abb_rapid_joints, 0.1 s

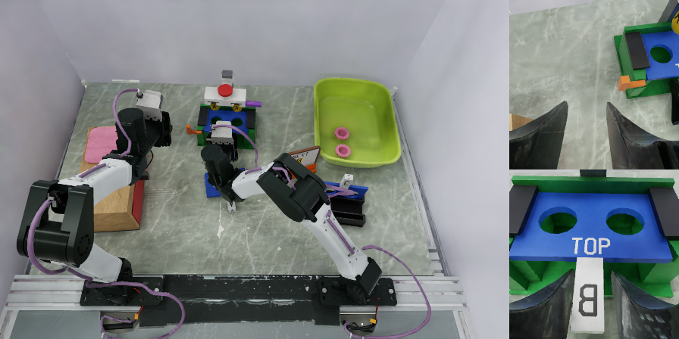R joints 51 142 84 47 54 7, 467 57 49, 99 -6 -11, -5 -100 4, 37. L joints -9 87 44 23 2 1, 438 234 149, 92 -18 -35, -19 -98 0, 41. Camera -178 0 946, 51 -3 -86, -1 -100 4
T_ROB_R: MoveAbsJ [51.4,142.4,83.9,46.6,53.7,6.8], vmax, fine, tool0;
T_ROB_R: g_MoveTo 36.7;
T_ROB_L: MoveAbsJ [-8.7,87.2,43.7,23.0,2.5,1.2], vmax, fine, tool0;
T_ROB_L: g_MoveTo 40.6;

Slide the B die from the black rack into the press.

T_ROB_R: MoveAbsJ [50.5,138.3,86.8,34.1,52.0,12.8], vmax, fine, tool0;
T_ROB_R: g_MoveTo 37.0;
T_ROB_L: g_MoveTo 40.4;
